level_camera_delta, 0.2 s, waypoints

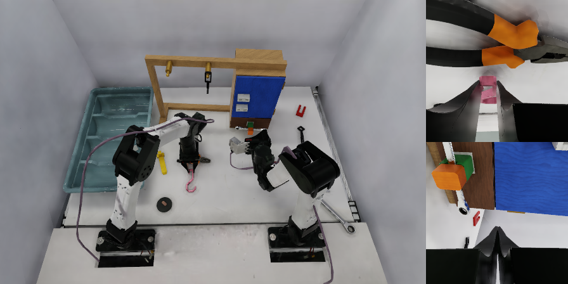R 220 830 570, -2 14 99, 0 -99 14, 0. L -82 921 441, 3 99 -11, 100 -2 3, 21. Camera 942, 1 85 53, 100 -1 0

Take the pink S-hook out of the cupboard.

R500499500500500500500 L498503488493499502480
